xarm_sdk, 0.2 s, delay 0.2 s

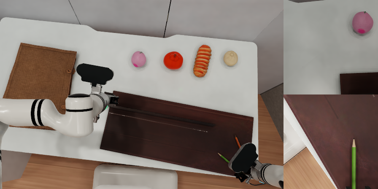R 158 -387 59, 0 0 -100, 82 -58 1, 26. L 357 124 169, 33 -2 -94, -8 -100 -1, 32. Camera 177 -14 971, 24 3 -97, 11 -99 0
right.set_servo_cartesian([158.3, -386.7, 59.1, 179.6, 0.1, 54.8])
right.set_gripper_position(362)
left.set_servo_cartesian([356.7, 124.0, 168.5, -179.3, -19.6, -4.8])
left.set_gripper_position(442)

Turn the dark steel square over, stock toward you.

right.set_servo_cartesian([158.4, -386.5, 59.2, 179.6, 0.1, 54.9])
right.set_gripper_position(375)
left.set_servo_cartesian([352.0, 122.0, 169.5, -179.4, -32.6, -5.5])
left.set_gripper_position(388)
